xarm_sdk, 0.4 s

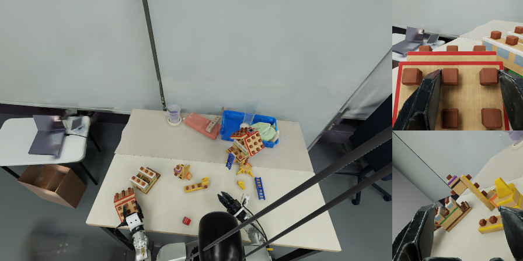R 276 -60 127, 69 71 15, 58 -42 -70, 54. L 229 364 88, 87 49 3, 49 -87 1, 45. Camera -103 78 1016, 66 -1 -75, 2 -100 3
right.set_servo_cartesian([275.6, -60.1, 127.0, -77.8, -44.2, -52.9])
right.set_gripper_position(561)
left.set_servo_cartesian([229.0, 364.1, 88.3, 12.7, -88.0, -163.6])
left.set_gripper_position(471)

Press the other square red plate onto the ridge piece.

right.set_servo_cartesian([275.6, -59.9, 127.2, -77.7, -44.3, -53.0])
right.set_gripper_position(550)
left.set_servo_cartesian([228.3, 362.8, 86.0, 12.2, -87.7, -163.3])
left.set_gripper_position(0)
